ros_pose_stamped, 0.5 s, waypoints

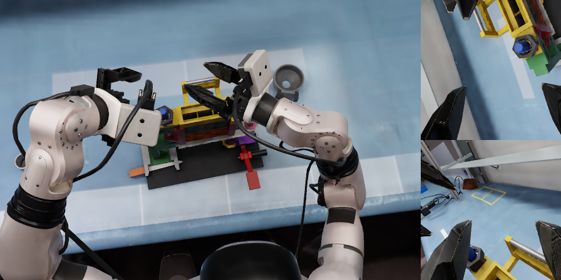R 368 26 340, 60 80 -10, 72 -59 -37, 58. L 334 134 353, 45 -35 -82, -79 27 -55, 73. Camera 86 37 952, 28 -3 -96, -10 -100 0
right_pose: {position: {x: 0.3680, y: 0.0255, z: 0.3397}, orientation: {x: -0.715, y: -0.198, z: -0.531, w: 0.409}}
right_gripper: {position: 0.0581}
left_pose: {position: {x: 0.3338, y: 0.1343, z: 0.3528}, orientation: {x: -0.531, y: 0.792, z: -0.285, w: 0.095}}
left_gripper: {position: 0.0728}

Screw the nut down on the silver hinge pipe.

right_pose: {position: {x: 0.3897, y: -0.0202, z: 0.3141}, orientation: {x: -0.726, y: -0.129, z: -0.554, w: 0.386}}
right_gripper: {position: 0.0646}
left_pose: {position: {x: 0.3336, y: 0.1328, z: 0.3503}, orientation: {x: -0.525, y: 0.811, z: -0.206, w: 0.157}}
left_gripper: {position: 0.0719}
